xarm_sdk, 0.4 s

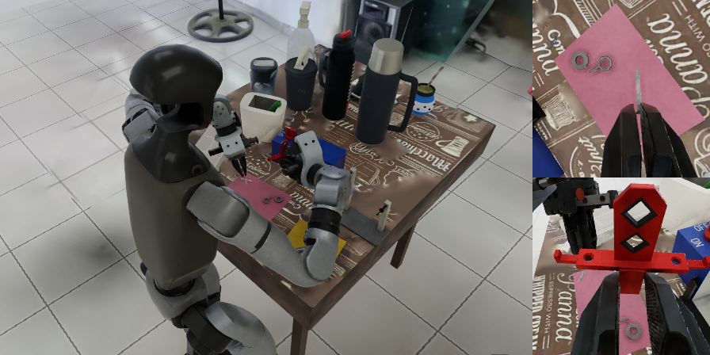R 258 2 152, 1 95 -32, 100 -4 -9, 14. L 199 89 80, 4 -46 -89, -91 35 -22, 2. Camera -240 -574 864, 43 56 -71, 79 -61 0
right.set_servo_cartesian([257.8, 1.8, 152.2, -164.7, -70.5, 73.4])
right.set_gripper_position(143)
left.set_servo_cartesian([199.1, 89.1, 80.4, -166.4, -23.7, -116.4])
left.set_gripper_position(22)

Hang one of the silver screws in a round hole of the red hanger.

right.set_servo_cartesian([257.6, 1.9, 152.0, -164.7, -70.5, 73.4])
right.set_gripper_position(0)
left.set_servo_cartesian([203.1, 88.1, 104.1, -158.6, -16.5, -129.0])
left.set_gripper_position(0)
